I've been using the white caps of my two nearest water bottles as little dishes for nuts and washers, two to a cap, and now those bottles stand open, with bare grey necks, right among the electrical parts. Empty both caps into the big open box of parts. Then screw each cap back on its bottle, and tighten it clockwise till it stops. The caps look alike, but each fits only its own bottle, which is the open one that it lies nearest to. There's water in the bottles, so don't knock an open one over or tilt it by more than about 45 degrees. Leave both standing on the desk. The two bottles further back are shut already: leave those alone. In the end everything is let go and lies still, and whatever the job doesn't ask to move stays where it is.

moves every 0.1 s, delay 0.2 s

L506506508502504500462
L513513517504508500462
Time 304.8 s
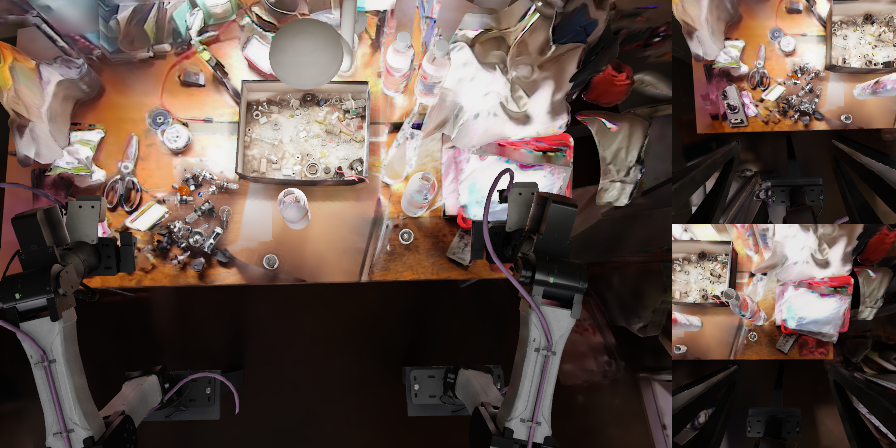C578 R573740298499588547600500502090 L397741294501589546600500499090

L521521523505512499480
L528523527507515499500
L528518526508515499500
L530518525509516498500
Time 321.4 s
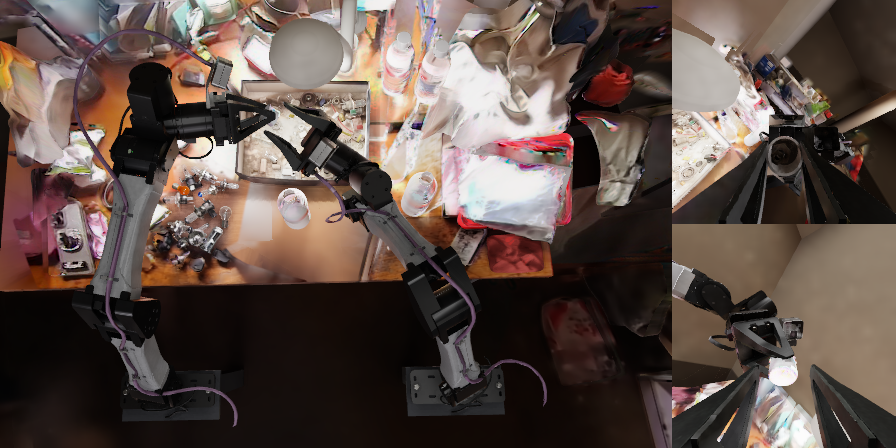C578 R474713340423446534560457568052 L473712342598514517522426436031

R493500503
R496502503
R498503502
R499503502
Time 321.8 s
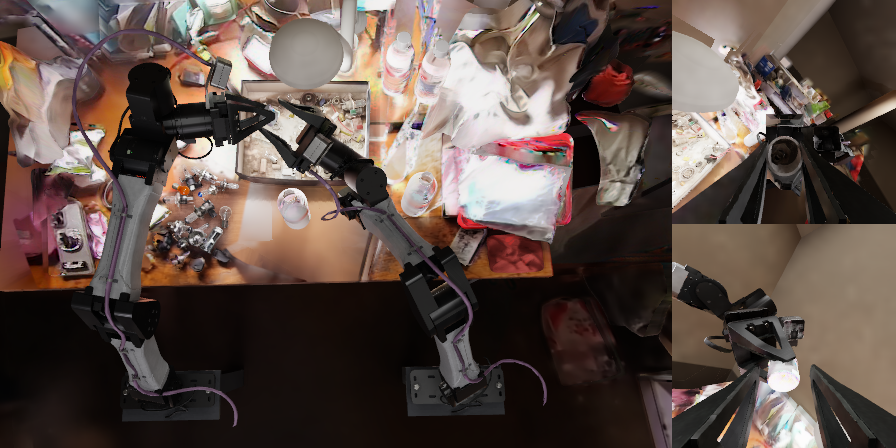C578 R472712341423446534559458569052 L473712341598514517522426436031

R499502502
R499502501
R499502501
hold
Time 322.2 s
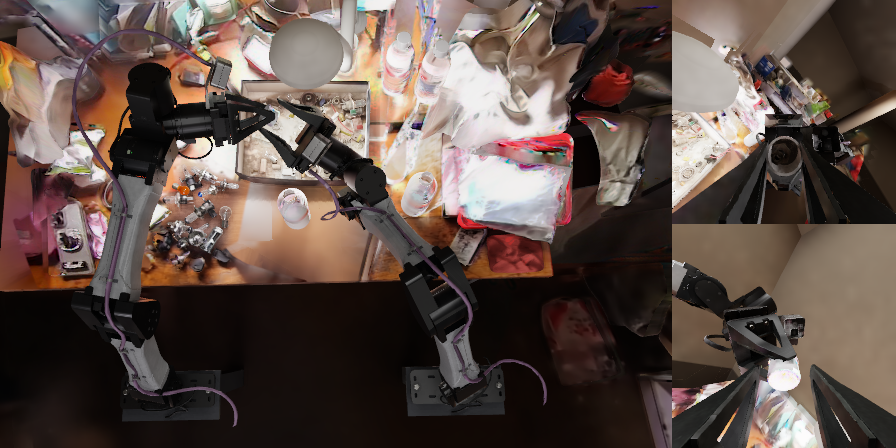C578 R471712341423447535559458569052 L473712341598514517522426436031

hold
hold
hold
hold
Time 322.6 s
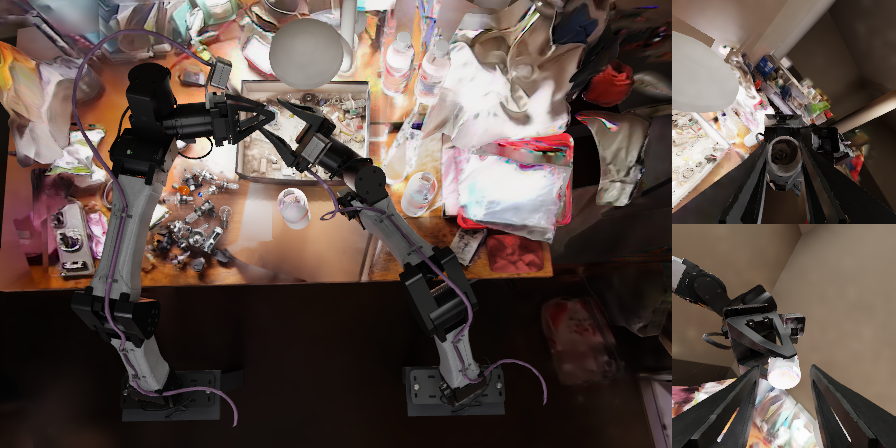C578 R471713342423447535560457568052 L473712341597514517522426436031

R500500500500500500460
R500500500500500500460
R500500500500500500466
R500500500500500500469
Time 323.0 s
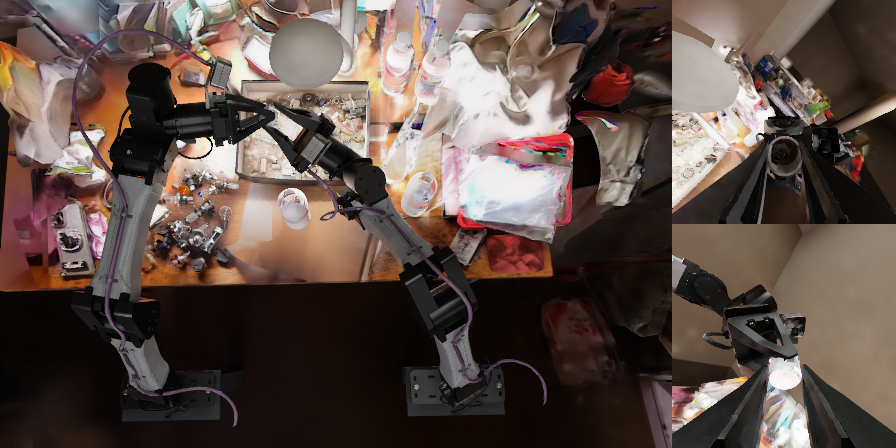C578 R471713342423447535560457568033 L473712341597514517522426436031

R500500500500500500469
R500500500500500500469
L500501500500500500530
L500500500500500500530
L500501500500500500526
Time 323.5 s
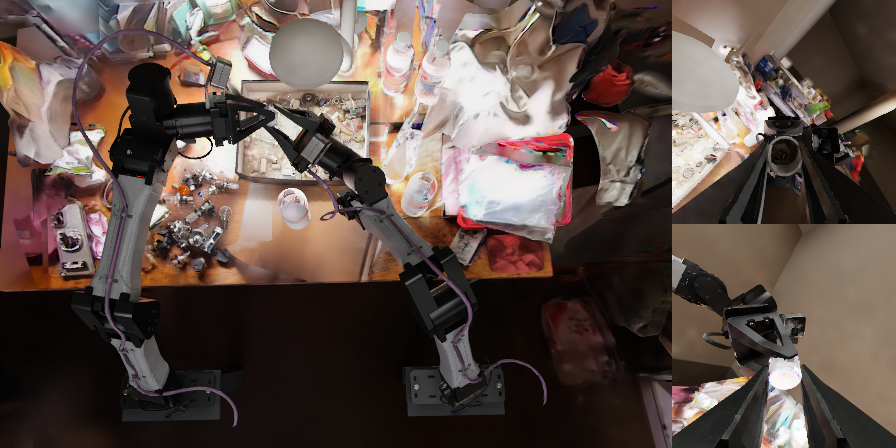C578 R471713342423447535560457568031 L473712341597514517522426436032

L500501500
hold
hold
L496499499
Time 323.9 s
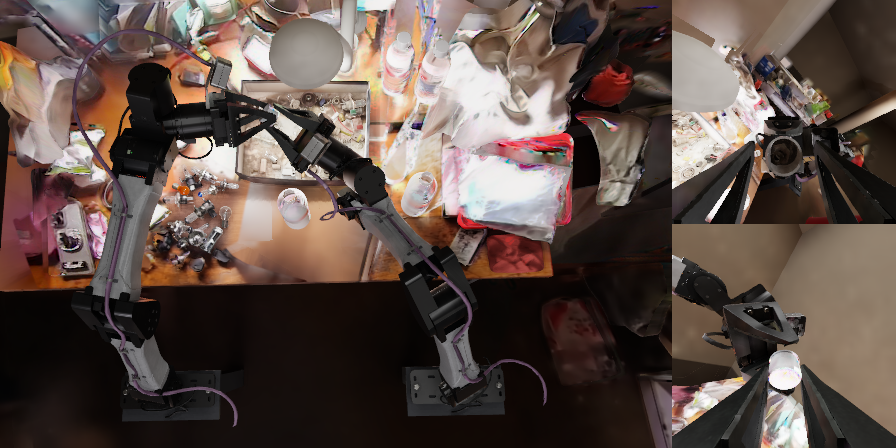C578 R471713342422448535560457568031 L473712341597514517522426436059

L491498498500501500500
R506505498499501500490 L485496496
R512511496 L478494495
R522522493495503501490 L476492494
R531524490493506503490 L476490492503503500500
R536515487494507505490 L480492492503504500500
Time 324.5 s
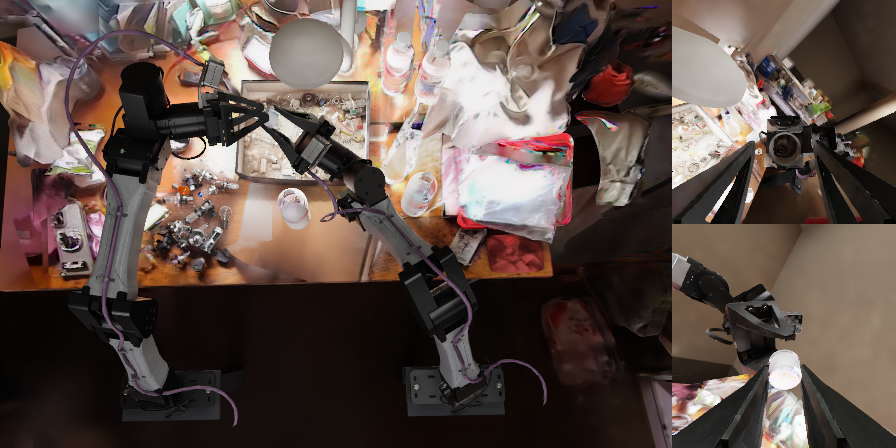C578 R471717342422450537559458569031 L469713342597515519524426437059

R542502490495509508490 L484503497506505500530
R546495494496511510490 L487516503507504500530
R543495497496511510490 L490524508507504500516
R534502507495511509490 L493529509507503500500
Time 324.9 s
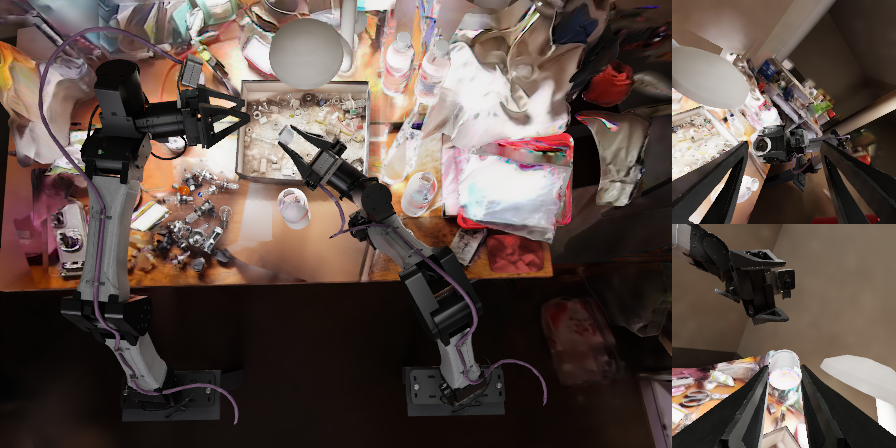C578 R478732341424457549563467570031 L462709341597514519524430433081

R526506515494510508490 L495524508510504500500
R521512522493510508490 L496524507512504500500
R517516520493508506490 L497515505511503500500
R516525524492508505490 L497517504511503500500
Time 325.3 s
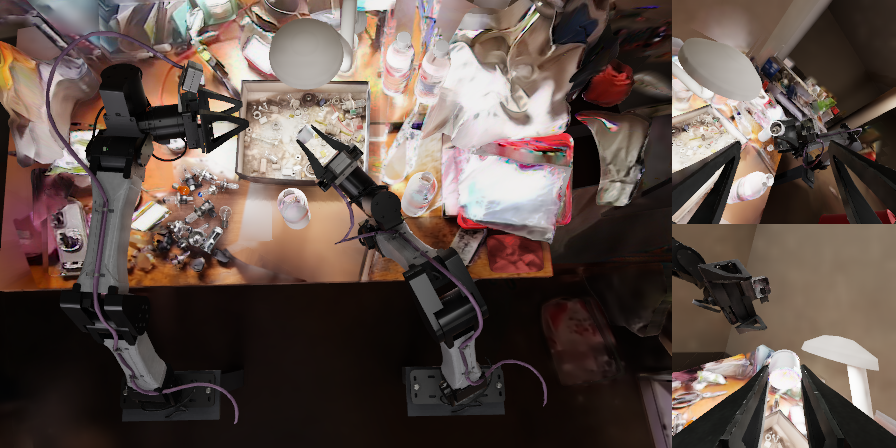C578 R485736343432458560572475565031 L460718344597515519524433430089

R516524525492509505490 L497517502512503500500
R517525528492510506490 L497520501513503500500
R515518523494508505490 L497513500511503500500
R516521523493509505490 L497511499512503500500
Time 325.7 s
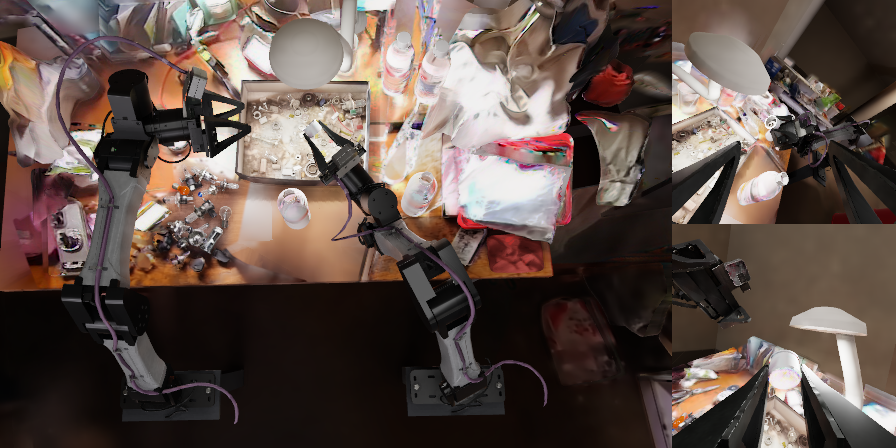C578 R488746350438463569578483560031 L460726346597515519524438425089

R518522523493509505490 L497512498513503500500
R519527526492510505490 L497520497513503500500
R519535526490510504490 L497523496513503500500
R518538524489510503490 L497520496513504500500
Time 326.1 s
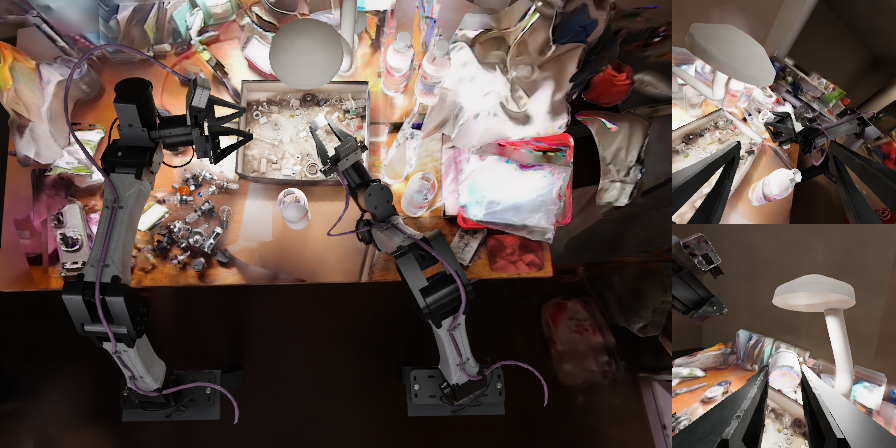C578 R491755357446467577583490554031 L460733346597514519524445420089

R517538522489510502490 L497517495514504500500
R514526517492507502490 L497508495513503500500
R510528515490505500490 L497511493512503500500
R507531514488503498490 L497513492512503500500
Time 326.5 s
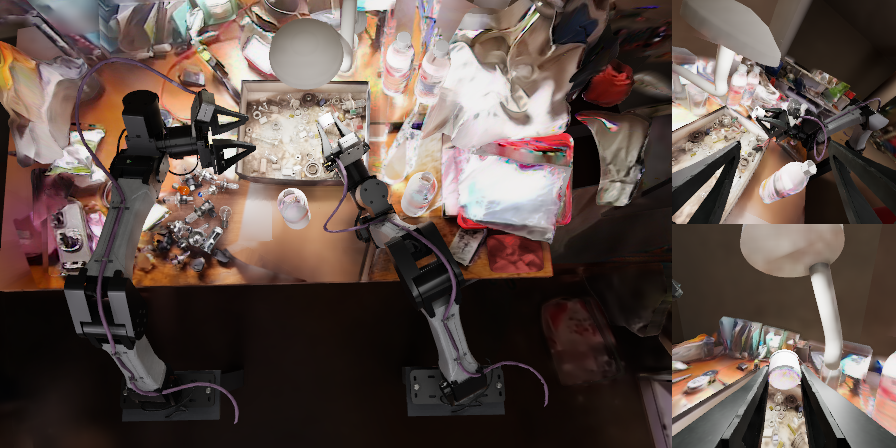C578 R494769363454476586588496547031 L459742345597514519524451416089

R504538515486502496490 L497517490513503500500
R504530512489501497490 L497512493511503500500
R503534511486501495490 L497515491512503500500
R503537511484501493490 L497517489514503500500
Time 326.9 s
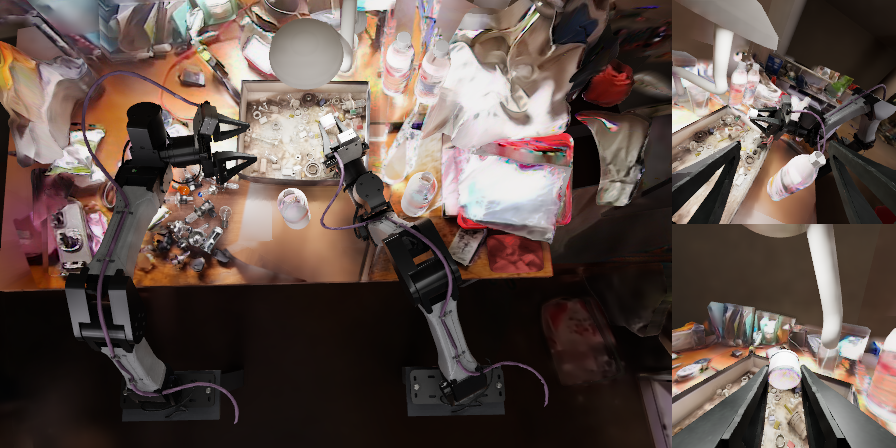C578 R494778367456488589590498544031 L459748342597514519523458412089

R502530510486500494490 L497518488512503500500
R502533510484500491490 L496521486513503500500
R502536509482500487490 L496521484515503501500
R503537507480499484490 L496525478516504501500
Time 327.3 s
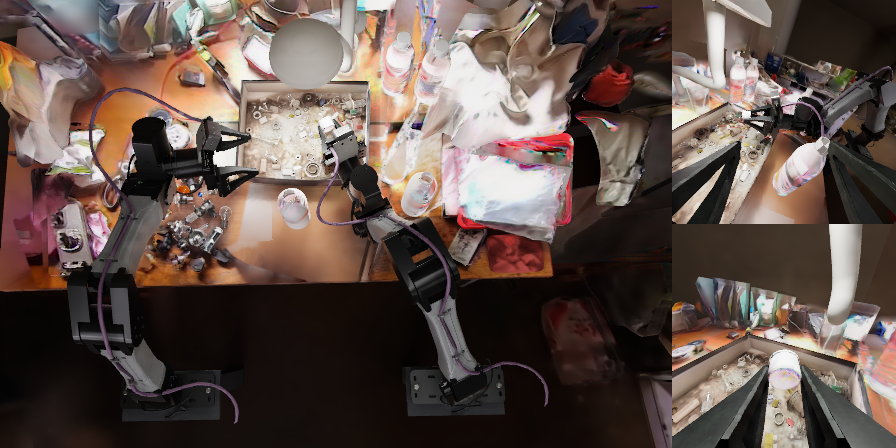C578 R494788369457504590590498543031 L459755339597513520523465409089

R504536505479498482490 L496526476517504501500
R506532502479497480490 L496525474518504501500
R507524500480496479490 L496523473519504501500
R507515498482494479490 L497519473518504501500
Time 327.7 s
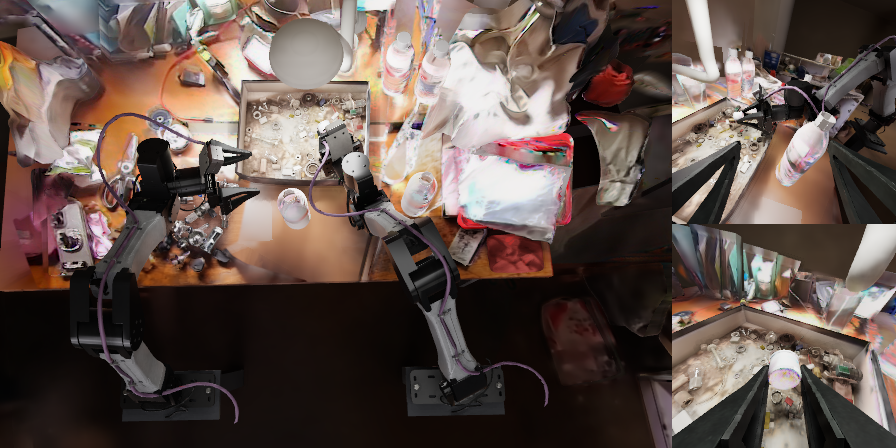C578 R493799371459528586589493545031 L458766332597513520522475406089

R508507497485494480490 L497515476517503501500
R507499497489494485490 L497508482514503500500
R507494496492494487490 L498506485512503500500
R507490497493493488490 L498505487510503500500
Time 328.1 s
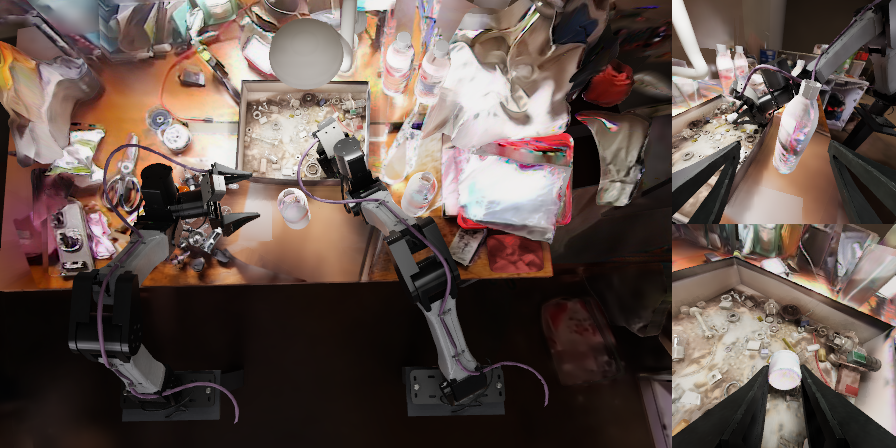C578 R493807370463552577585484551031 L457774323597513520521487403089

R507487498495493489490 L498506487507503500500
R506485498496494491490 L498506488506502499500
R506485499497495495490 L498504491504502499500
R506484498496493492490 L498501494503502499500
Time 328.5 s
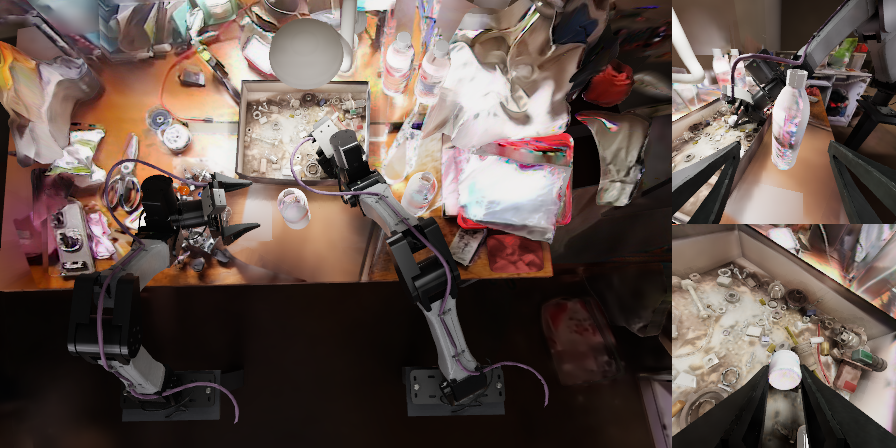C578 R494810369467563570579478557031 L457776319597512520521495402089

R506482498494491488490 L498499498
R506481497493488484490 L498499498
R506484495491486482490 L498499498
R508493491490483481490 L498500498
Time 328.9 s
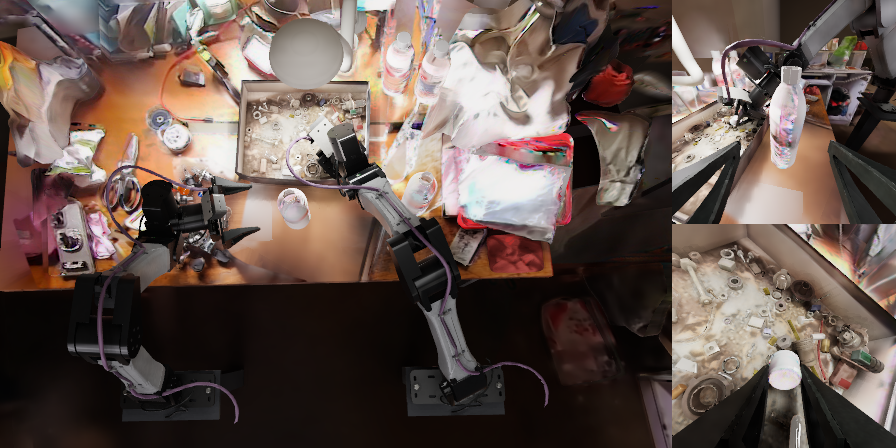C578 R495808368470571564572473563031 L457777318597511520521498402089

R510505487488482479490 L499500498
R511516485487483480490
R511521485487484481490
R510518487489488487490
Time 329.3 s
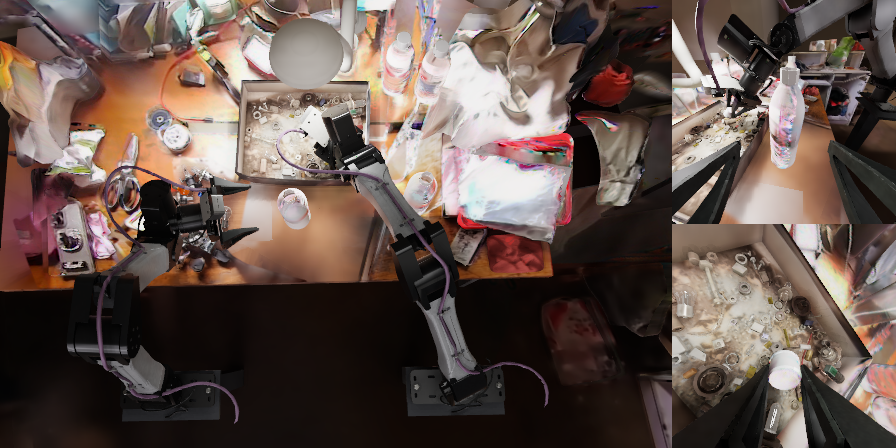C578 R495800370473577558557465574031 L456777318598511519519498402089

R508513489492493492490
R507508492494496496490
R505505496496498499490
R503503499
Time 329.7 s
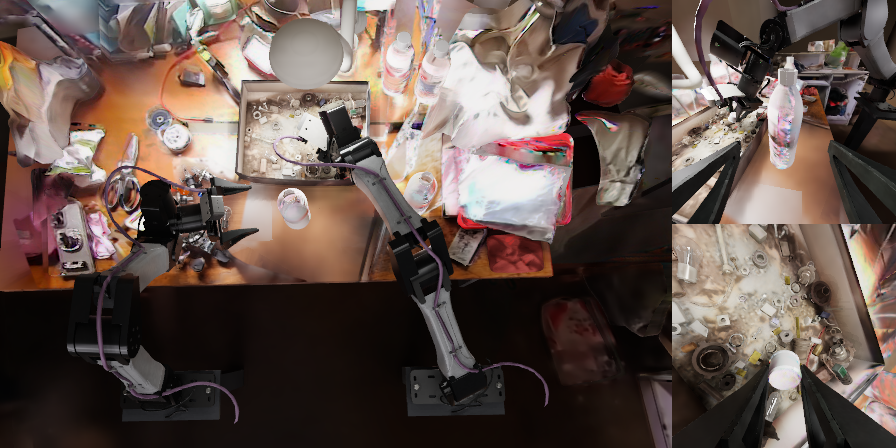C578 R496804367479585548544464582031 L456777317598510518519499402089

R503503499
R503503500
R502502500
hold
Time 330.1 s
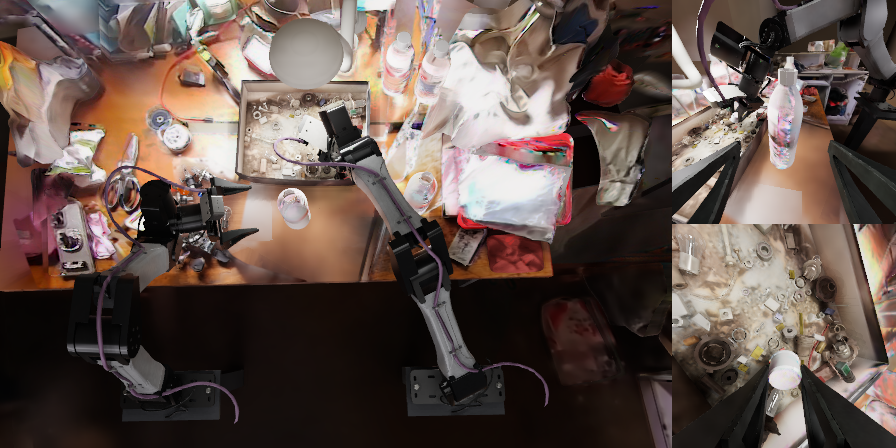C578 R497804366480586546543465583031 L456777317598510518519499402089

hold
R498500499
hold
hold
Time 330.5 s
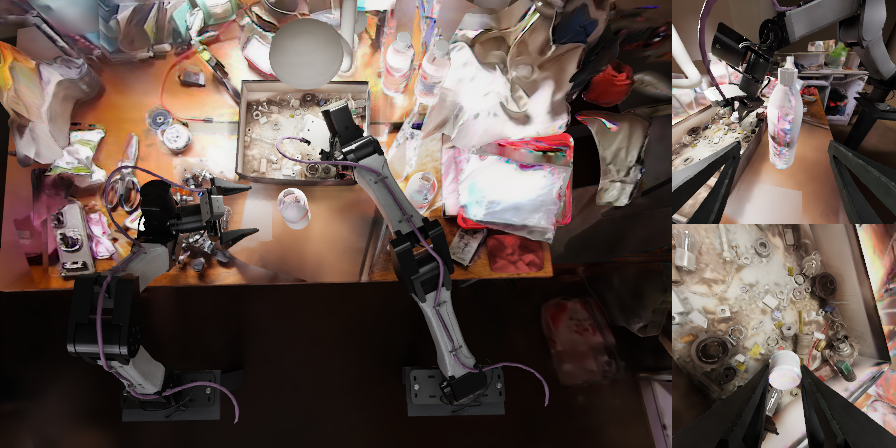C578 R498805366479586546543466584031 L456777317598510518519498402089

hold
hold
L505505502502499500500
L509509504504499500500
L518520505504498500500
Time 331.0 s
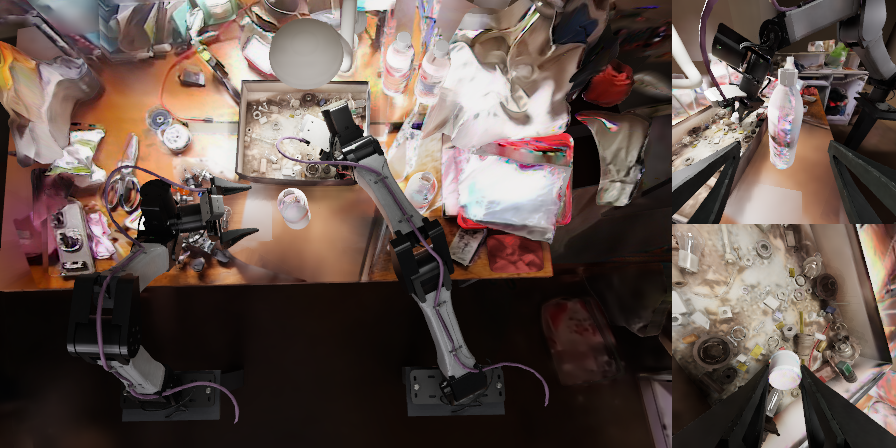C578 R497805366478586545543467584031 L456777318598510518519499402089

L524528505504498500500
L530533504502498500500
L528532503501497500500
L521521504502497499500
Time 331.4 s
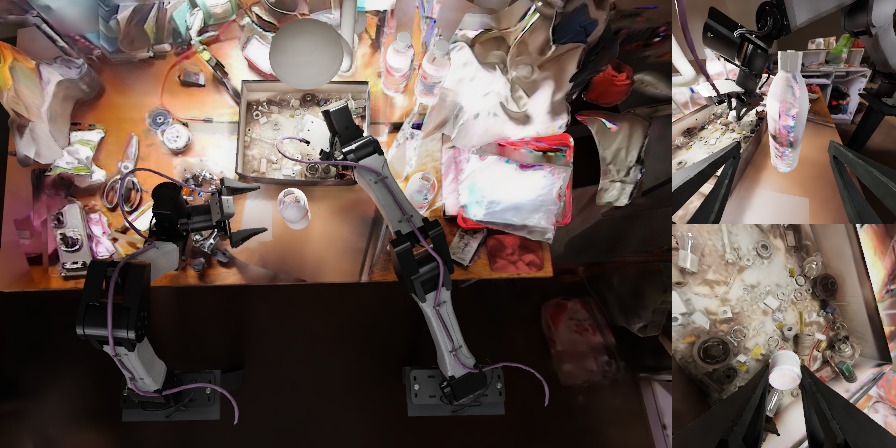C578 R497805366478586545543467584031 L461784319598510518518500402089

L519513505502496499500
L518507506502497499500
L519505506501497500500
L517505506
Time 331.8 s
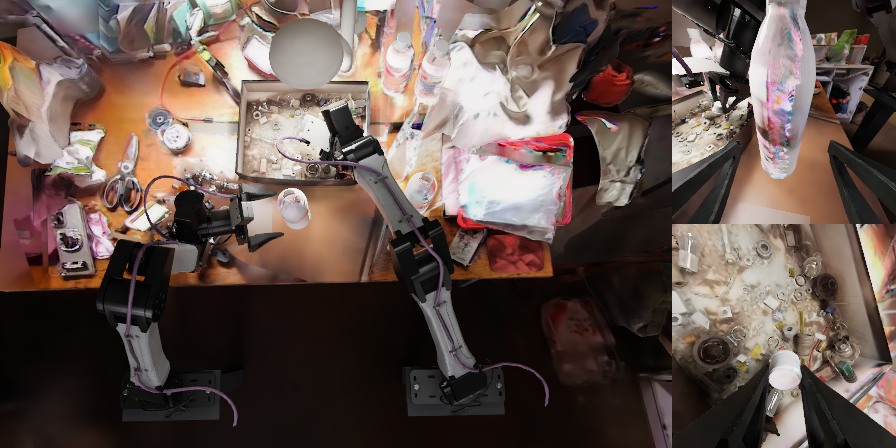C578 R497805366478586545543467584031 L469793319598511518518498402089

L514504505
L512504504500498500500
L511503503
L511502502
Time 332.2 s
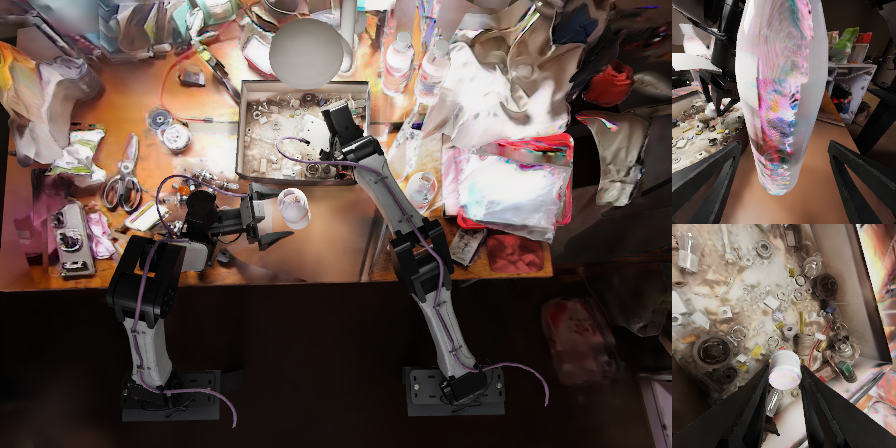C578 R497805366478586545543467584031 L474795320598512518519498402089

L511503502
L511503501
L508502502
L505501502
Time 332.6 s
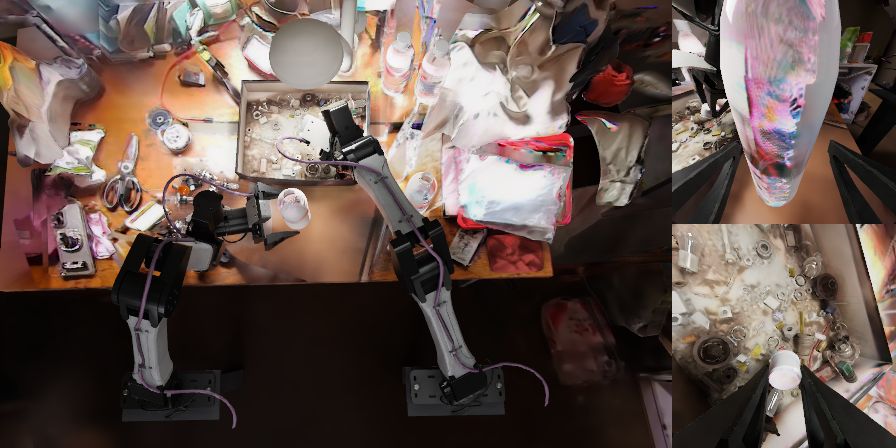C578 R497805366478586545543467584031 L477795320598512518518498402089

L503500502
L502500502
L502500501
L502500501
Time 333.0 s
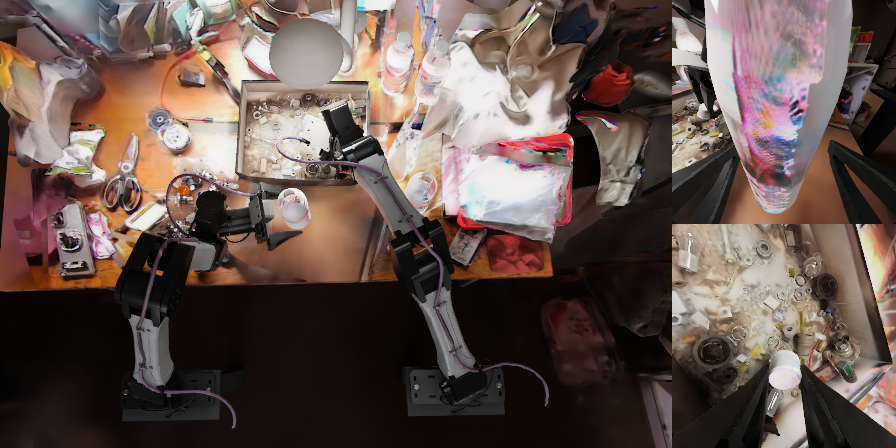C578 R497805366478586545543467584031 L478796320598512518519498402089

L502500500
hold
hold
hold
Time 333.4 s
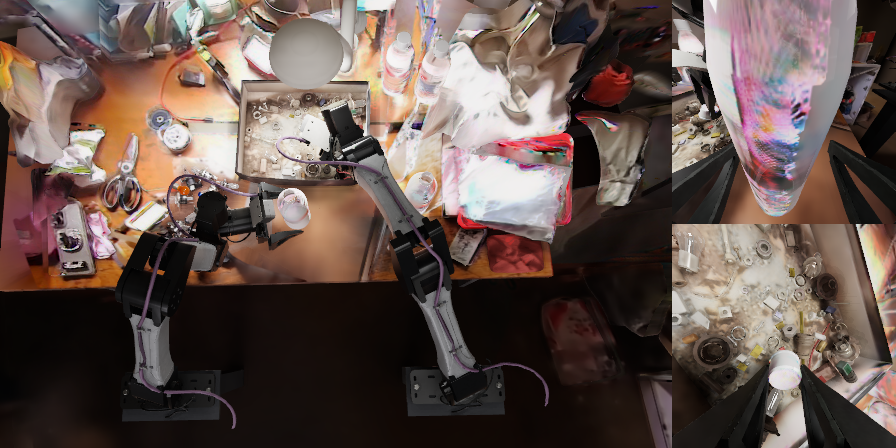C578 R497805366478586545543467584031 L478795321597511519520499402089

hold
L500502499
L500502499
L500502499
